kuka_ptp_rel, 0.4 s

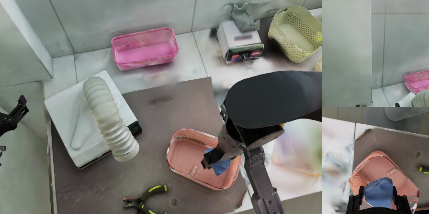R joints 120 37 -124 -126 4 -18 63, 261 -112 127, -2 -1 -100, -15 99 -1, 53. L joints 5 13 -31 -125 -3 50 -45, 464 325 222, 92 -26 -28, -27 -96 2, 71. Camera 142 56 767, 40 -9 -91, -22 -98 0

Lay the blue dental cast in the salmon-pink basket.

R: PTP_REL {A1 -4.14, A2 -1.64, A3 -2.10, A4 0.64, A5 -4.93, A6 2.60, A7 -2.87}
R: GRIP(48.0)
